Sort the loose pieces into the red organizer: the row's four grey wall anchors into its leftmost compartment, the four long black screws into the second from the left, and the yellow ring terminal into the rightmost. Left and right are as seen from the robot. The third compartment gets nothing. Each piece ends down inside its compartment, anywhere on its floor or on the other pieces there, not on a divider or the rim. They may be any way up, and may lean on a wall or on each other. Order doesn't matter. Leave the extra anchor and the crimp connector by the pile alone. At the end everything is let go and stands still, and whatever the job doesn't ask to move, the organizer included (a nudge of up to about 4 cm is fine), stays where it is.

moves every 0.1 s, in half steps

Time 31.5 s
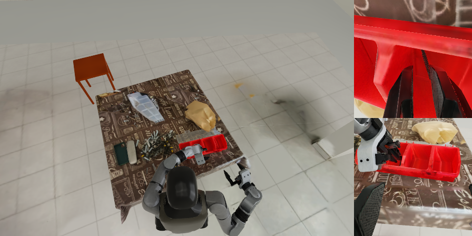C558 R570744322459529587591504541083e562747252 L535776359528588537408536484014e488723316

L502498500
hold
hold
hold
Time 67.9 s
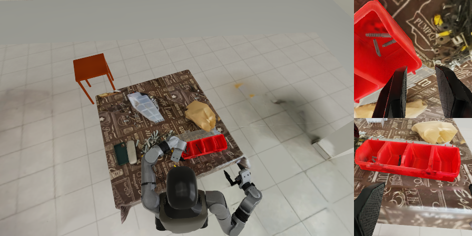C558 R570744322459529587591504541083e562747252 L501760355497595531406486531026e467708320

L419478428474444482500
L419498432474442482500
L416508438478440483500
L418522438478440483500
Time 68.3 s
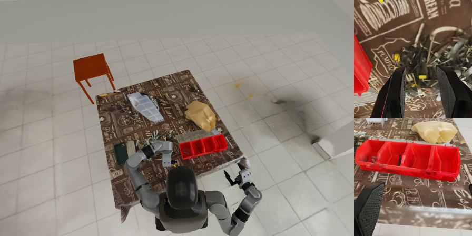C558 R570744322459529587591504541083e562747252 L480760344495599513401496490028e446708314

L413530441480440483500
L423540447482450485500
L432544452486458486500
L456538466491472491500
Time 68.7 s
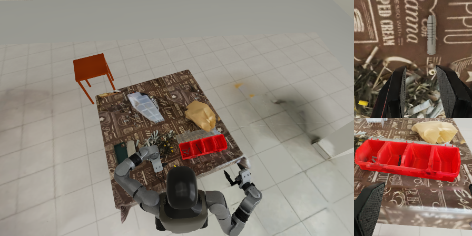C558 R570744322459529587591504541083e562747252 L465768335499600501408499460028e434711304

L471528478495482493500
L493512491499494494500
L498502498
L504496501
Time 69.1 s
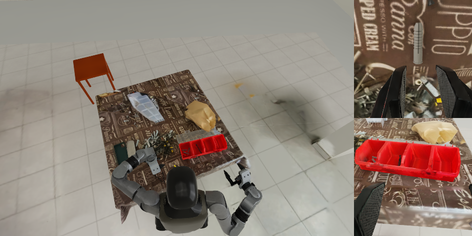C558 R570744322459529587591504541083e562747252 L462771333500600500411500455028e432711301

L504498501
L504498501
L504496501
L504496501
